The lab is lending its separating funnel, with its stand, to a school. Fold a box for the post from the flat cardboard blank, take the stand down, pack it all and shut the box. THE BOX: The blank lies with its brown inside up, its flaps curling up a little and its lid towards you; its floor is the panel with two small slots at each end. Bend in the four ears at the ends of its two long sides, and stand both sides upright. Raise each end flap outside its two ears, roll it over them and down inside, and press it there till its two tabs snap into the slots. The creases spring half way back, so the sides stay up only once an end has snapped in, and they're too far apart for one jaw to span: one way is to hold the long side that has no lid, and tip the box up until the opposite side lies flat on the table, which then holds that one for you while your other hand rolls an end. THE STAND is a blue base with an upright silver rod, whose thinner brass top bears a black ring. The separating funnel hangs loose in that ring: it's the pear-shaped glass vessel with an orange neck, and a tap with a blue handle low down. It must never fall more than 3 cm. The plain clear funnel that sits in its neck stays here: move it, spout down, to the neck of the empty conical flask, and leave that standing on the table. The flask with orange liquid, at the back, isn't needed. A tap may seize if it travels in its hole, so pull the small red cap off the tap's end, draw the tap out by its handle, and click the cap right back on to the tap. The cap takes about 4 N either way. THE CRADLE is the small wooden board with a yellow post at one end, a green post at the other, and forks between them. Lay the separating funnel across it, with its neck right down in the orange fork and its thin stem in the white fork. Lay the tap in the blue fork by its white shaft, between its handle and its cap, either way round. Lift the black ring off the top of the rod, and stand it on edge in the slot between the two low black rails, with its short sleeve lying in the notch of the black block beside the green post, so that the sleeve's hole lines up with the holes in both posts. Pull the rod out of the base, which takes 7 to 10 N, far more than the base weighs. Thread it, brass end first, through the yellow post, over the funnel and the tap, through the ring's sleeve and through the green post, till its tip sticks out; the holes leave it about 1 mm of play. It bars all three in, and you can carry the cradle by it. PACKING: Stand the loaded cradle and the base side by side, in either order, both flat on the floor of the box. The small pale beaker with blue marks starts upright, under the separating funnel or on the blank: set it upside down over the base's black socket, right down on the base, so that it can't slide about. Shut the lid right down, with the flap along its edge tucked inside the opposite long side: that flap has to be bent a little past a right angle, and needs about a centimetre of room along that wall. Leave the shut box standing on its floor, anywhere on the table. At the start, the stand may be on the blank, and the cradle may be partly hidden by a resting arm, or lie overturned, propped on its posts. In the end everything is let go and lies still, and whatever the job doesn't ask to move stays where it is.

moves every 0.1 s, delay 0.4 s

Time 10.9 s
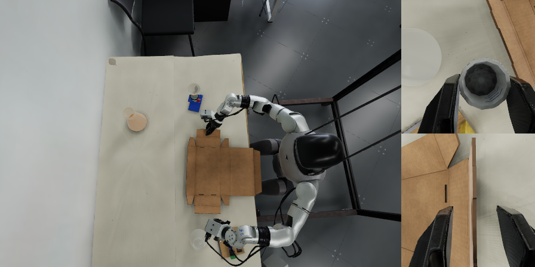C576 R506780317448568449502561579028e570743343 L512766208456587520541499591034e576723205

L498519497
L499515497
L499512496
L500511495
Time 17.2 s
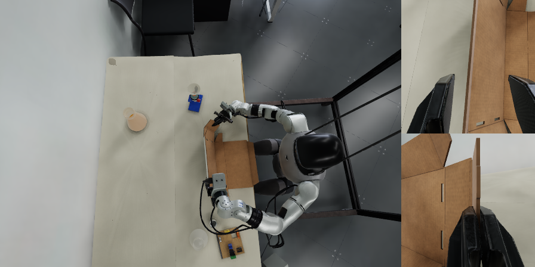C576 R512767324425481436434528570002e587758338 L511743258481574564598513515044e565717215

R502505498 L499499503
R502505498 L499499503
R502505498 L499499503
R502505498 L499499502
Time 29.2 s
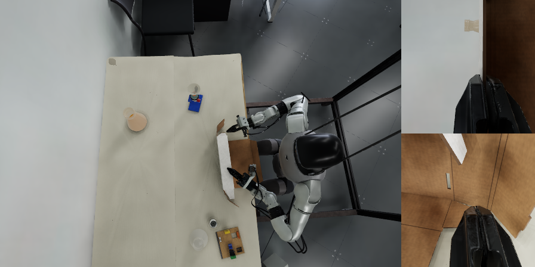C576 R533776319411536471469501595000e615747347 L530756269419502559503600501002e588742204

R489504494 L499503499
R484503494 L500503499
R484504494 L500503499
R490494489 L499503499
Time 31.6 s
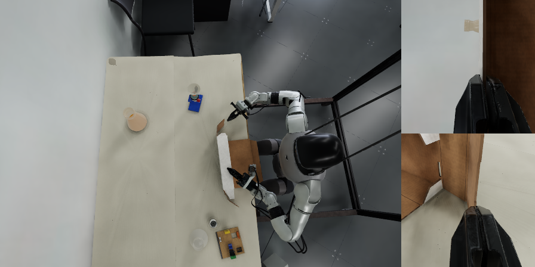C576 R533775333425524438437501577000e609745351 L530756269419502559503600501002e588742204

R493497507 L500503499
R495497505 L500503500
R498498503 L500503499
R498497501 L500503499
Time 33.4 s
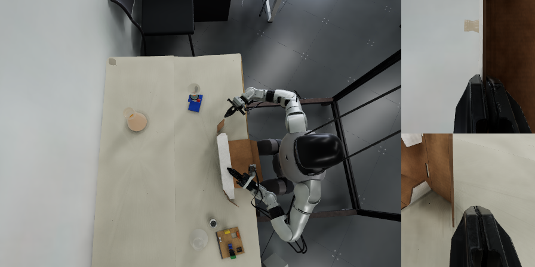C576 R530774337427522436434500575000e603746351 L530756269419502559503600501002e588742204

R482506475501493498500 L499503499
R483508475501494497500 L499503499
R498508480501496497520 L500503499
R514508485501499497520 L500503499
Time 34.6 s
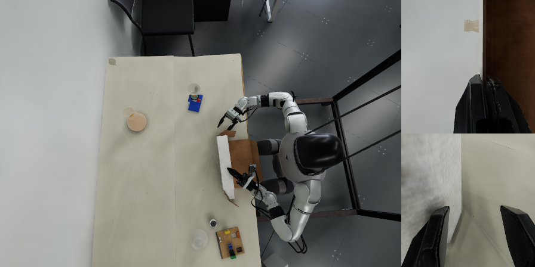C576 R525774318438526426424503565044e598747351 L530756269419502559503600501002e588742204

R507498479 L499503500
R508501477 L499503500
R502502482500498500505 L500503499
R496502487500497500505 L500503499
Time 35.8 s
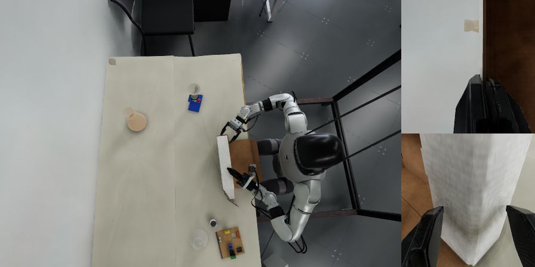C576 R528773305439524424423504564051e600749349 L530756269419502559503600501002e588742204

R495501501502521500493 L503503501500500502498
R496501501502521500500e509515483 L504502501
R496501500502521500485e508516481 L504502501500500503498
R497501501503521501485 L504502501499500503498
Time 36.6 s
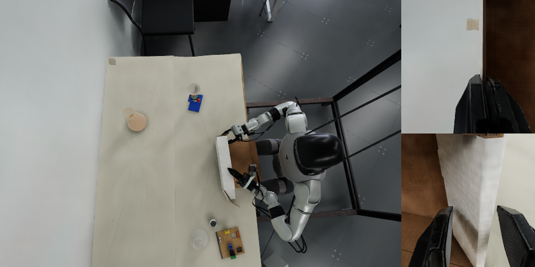C576 R524774306411525463463504593032e607755342 L531756269419500558500600501002e588743204

R499500502502509500472
R500500500502504501472
R500500503503503501485
R500500501501502501491
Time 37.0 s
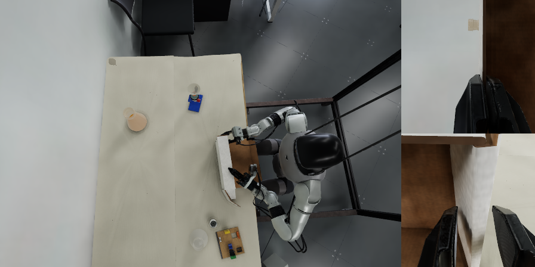C576 R523774308405526483483502598028e607759337 L531757269419499558499600500002e588744204

R500500501501502500491
R500500500501502500491
hold
hold
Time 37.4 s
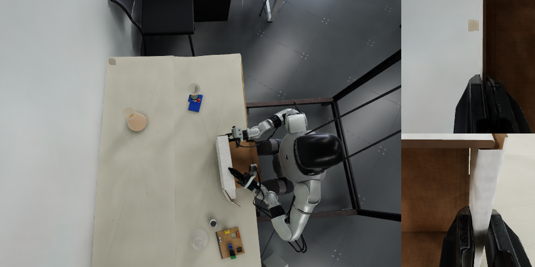C576 R523774308404526487487501599009e607760335 L531757269419499558498600500002e588744204

hold
hold
hold
hold
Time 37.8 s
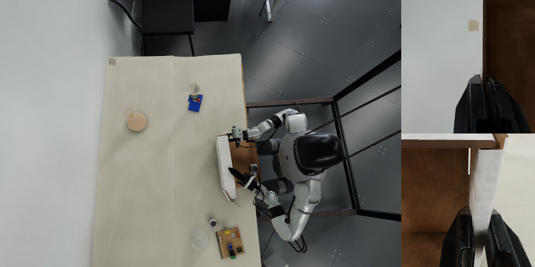C576 R523774308404526489488500599009e607760335 L531757269419499558498600500002e588744204

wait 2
L500502499500500500518
L500502499500500500518
L500501499500500500513
L499496499
L499496499
L499496499
L499496499
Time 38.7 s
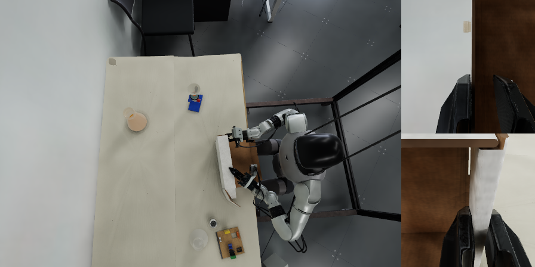C576 R523774308404526489489500599009e607760335 L532759269419501559501600499019e589744204

L511495491
L523494482501500500500
L532492477502500499500
L523492488
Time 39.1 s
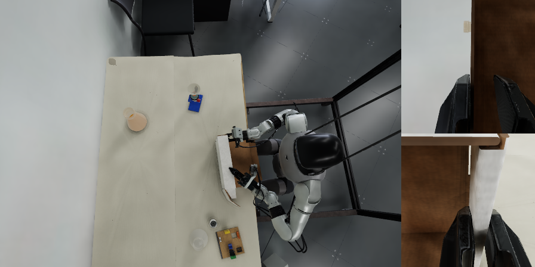C576 R523774308404526490489500599009e607760334 L532758269419501559501600499019e589743204

L516491491508501497500
L513491491512501494500
L511493486515499489500
R499500500500500498491 L508491489517499487500
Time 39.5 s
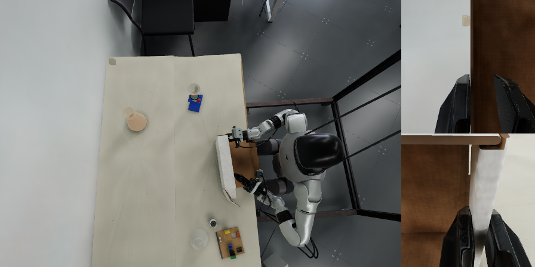C576 R523774308404526490489500599009e607760334 L539758262418503557502600498019e595737200

L506492489519499486500
R498501500499500496491 L505493488519499485500
R498501501499501496491 L505494488520498484500
R498501501500501496491 L504495487519498484500
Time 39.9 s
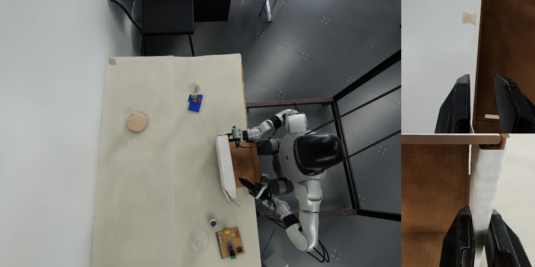C576 R523774308404526490489499599009e607760334 L543756257418503557510599510019e599730198

L504495487520498484500
L503495486519498485500
L504495485519497484500
L504495485519497484500
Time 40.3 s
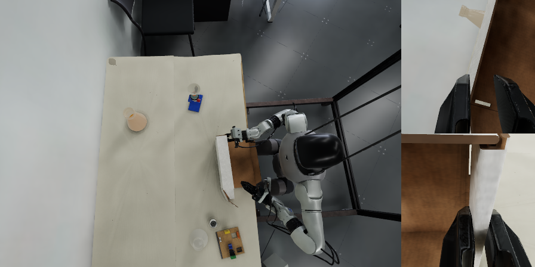C576 R522774308405529490489499599009e605761334 L545755253418506556525593527019e601723197

L504496485519497484500
L503498485519497484500
L502498484518496485500
L502499484518495486500
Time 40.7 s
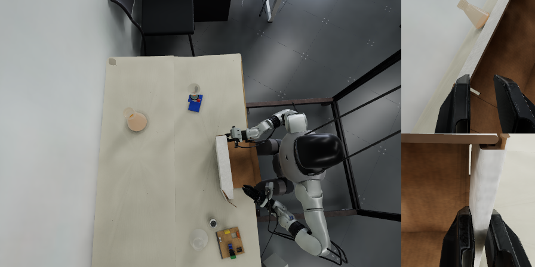C576 R522774308405530490490499599009e605761334 L546753249418509556540579546019e603716197

L501499483518494486500
L500500483518493486500
L498501482518491487500
L497503482519489488500
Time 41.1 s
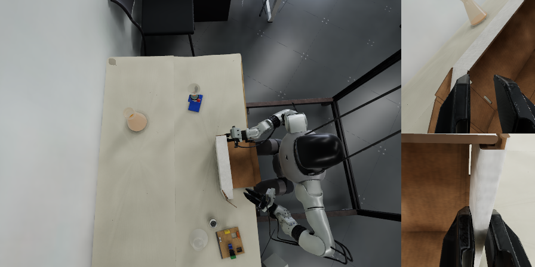C576 R522774308405531490490500599009e605761334 L548752243418512556552556564019e604711198

L496504482517488490481
L496504484515489491481
L496504487512491493492
L497504488510492493500
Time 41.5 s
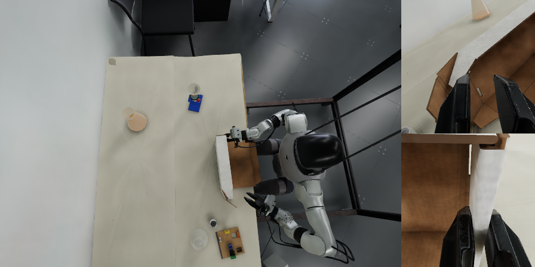C576 R522774308405531490490500599009e605761334 L548752239416514552554533578019e605710199

L497504489510492494500
L498504489510492494500
L498503492509493495500
L500503494505496496500
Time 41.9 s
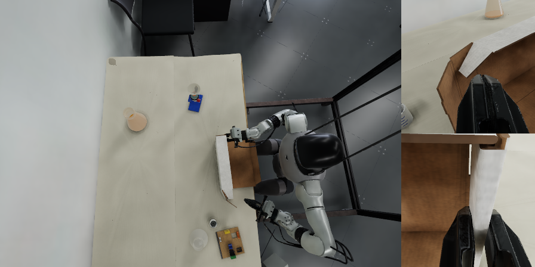C576 R522774308405531490490500599009e605761334 L547752235412513545547514587000e605711198

L500502497503498498500
L501502498
L501502498
L501502499
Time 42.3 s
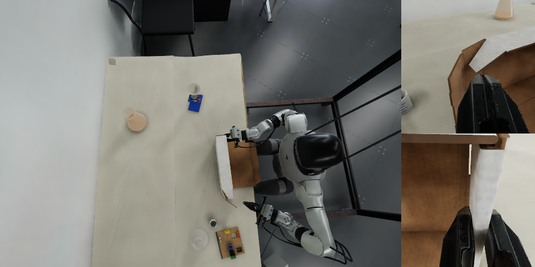C576 R522774308405531490490500599009e605761334 L546753232409514539540502592000e605712198

L501502499
L500502499
hold
hold
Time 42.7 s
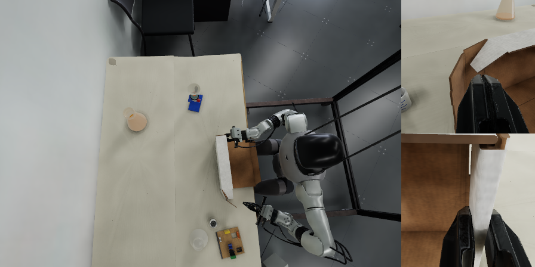C576 R522774308405531490490500599009e605761334 L546753231409514539539500592000e605712198

hold
hold
L487501506499492499500
L473502512499484498500
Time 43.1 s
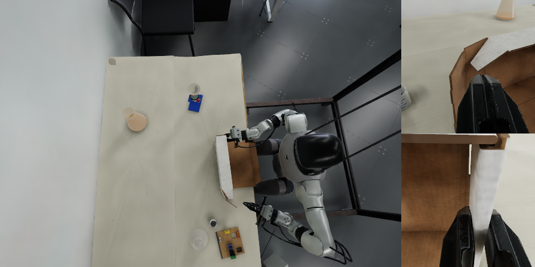C576 R522774308405531490490500599009e605761334 L546753231409515538539500592000e605713198

L477500513500488498500
L478502512499487498500
L475504511498484498500
L479514517499487499500
L490525513498491499500
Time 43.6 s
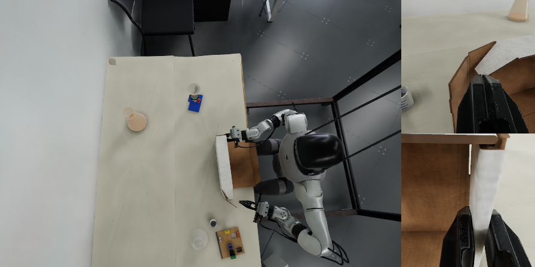C576 R522774308405531490490500599009e605761334 L542754233406515530530499595000e604715198

L496524514497496501500
L497519520497498502500
L506516517496503497500
L514515511496506491500
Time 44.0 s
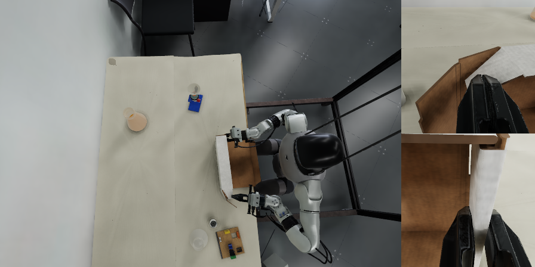C576 R522774308405531491490500600009e605761334 L534759239403519513513496599000e598729198

L519516506496508488500
L520518510499509486500
L516525511499509487500
L512531512499508487500
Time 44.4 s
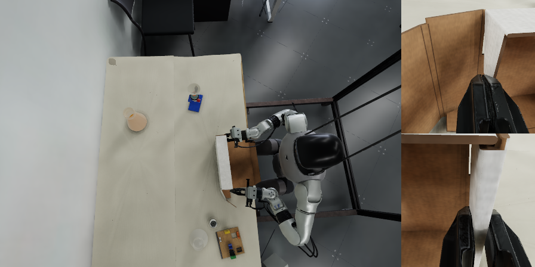C576 R522774308405531491490500600009e605761334 L534767244403522510510498599000e595740201

L507538513498507488500
L505540512497507488500
L501526508498505493500
L499509490499499499500
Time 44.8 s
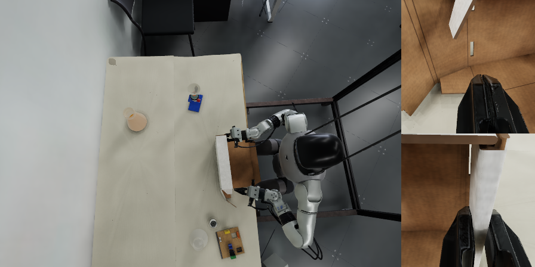C576 R522774308405531491490500600009e605761334 L540774245409538517519500598000e597737199

L498496476500493504500
L498492465500489506500
L496489465500489508500
L486489478501492509500
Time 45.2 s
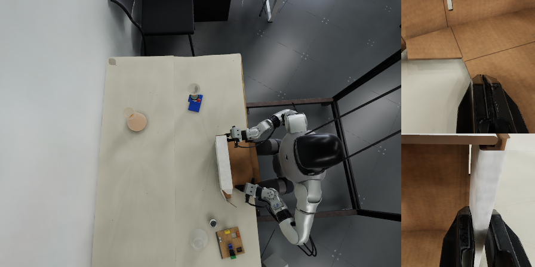C576 R522774308405531491490500600009e605761334 L543787249417551523526498597000e596741201

L480492490501495508500e501506502
L476495498501497506500e497511504
L476497498501497505500
L481487504500499503500
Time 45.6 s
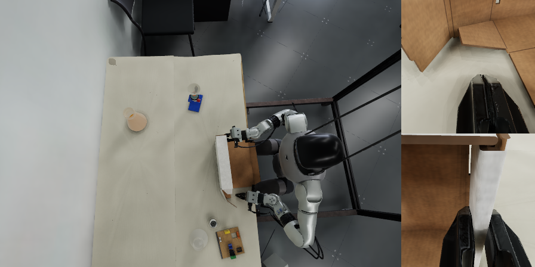C576 R522774308405531491490500600009e605761334 L544788239414549514516500599000e599738200

L486475512
L491471523
L493474531
L503480512502506506500
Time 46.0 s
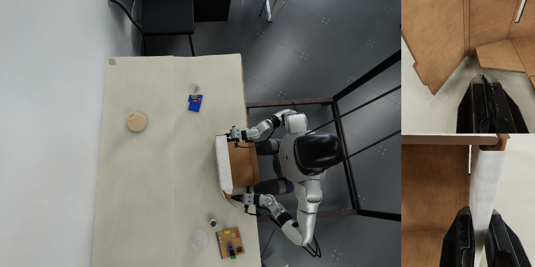C576 R522774308405531491490500600009e605761334 L537787236411544509510499600000e599741201

L513483489502513509500
L511484482502511510500
L510482485504514511500
L514483482505516512500
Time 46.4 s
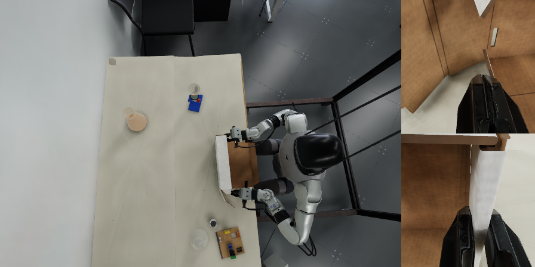C576 R522774308405531491490500600009e605761334 L534781242410544509509500600000e595742202

L512486481502512510500
L511485484503513511500
L512487484503513509500
L514489478501512509500
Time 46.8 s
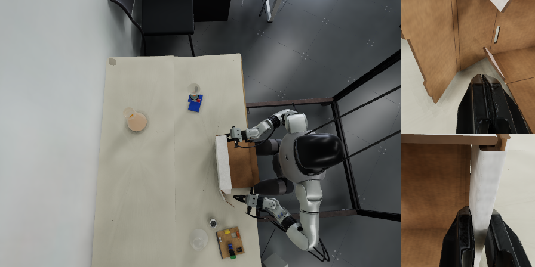C576 R522774308405531491490500600009e605761334 L540778235410537522523499597000e601733198

L504491481502509506500
L496494483501506504500
L492496484500503502500
L492496486
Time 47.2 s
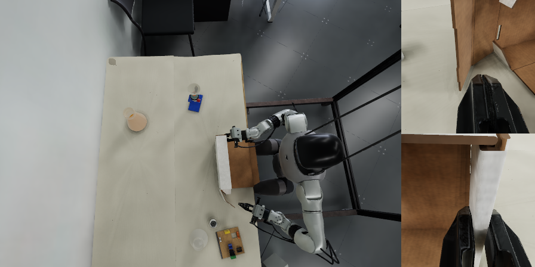C576 R522774308405531491490500600009e605761334 L545775228411528537538499592000e605727197

L493497489500502502500
L493496490
L493496490
L493496491499501502500
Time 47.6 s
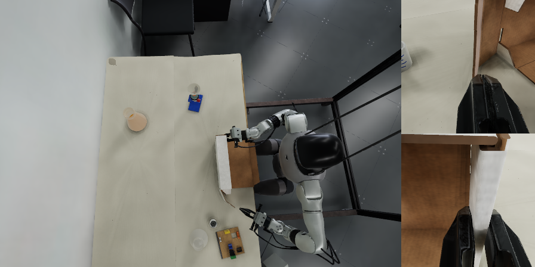C576 R522774308405531491490500600009e605761334 L545774223414524544545499589000e605727197

L493496491
L494496493
L495496496
L496496498
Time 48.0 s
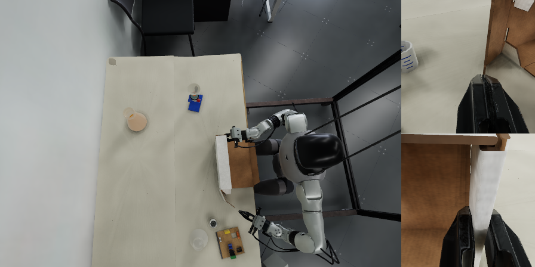C576 R522774308405531491490500600009e605761334 L544774221414524546547498588000e605727197

L496496499
L496496499
L496496499
L498497499
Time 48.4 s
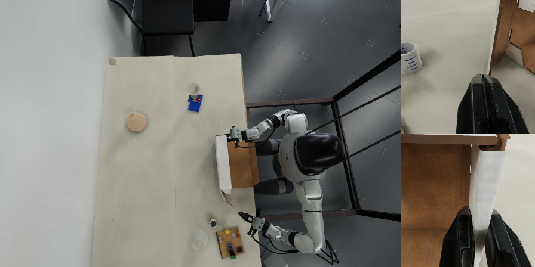C576 R522774308405531491490500600009e605761334 L543774219415523547548498588000e605727197

L499499499
L499499499
hold
hold
